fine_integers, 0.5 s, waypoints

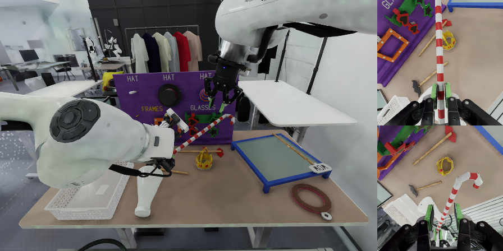R 502 -107 318, 7 22 -97, -53 -82 -22, 35. L 355 66 212, 65 -25 -72, -67 -63 -39, 12. Camera -74 -17 558, 88 2 -48, 1 -100 -4
50183,-10660,31767,-27941,8213,-95,3548,35476,6644,21243,-25134,13096,-11420,1182

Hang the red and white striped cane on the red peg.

50796,-9192,31926,-27589,9323,-99,3596,35252,6836,21108,-26719,11367,-11312,15
